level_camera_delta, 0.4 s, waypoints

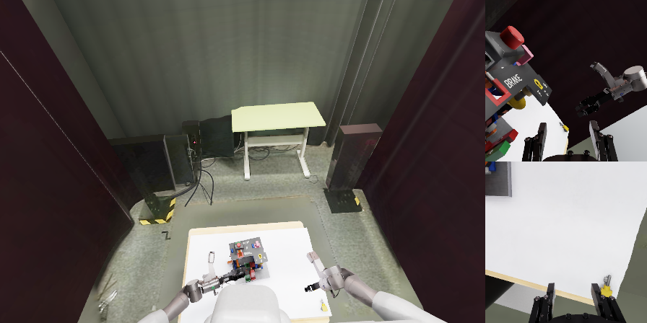R 308 1243 317, -20 98 9, 95 18 25, 49. L -27 1178 384, 95 0 32, 19 -81 -55, 60. Camera 1386, -2 71 71, 100 3 0

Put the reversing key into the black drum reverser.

R573570450470511467501 L500500500500500500499
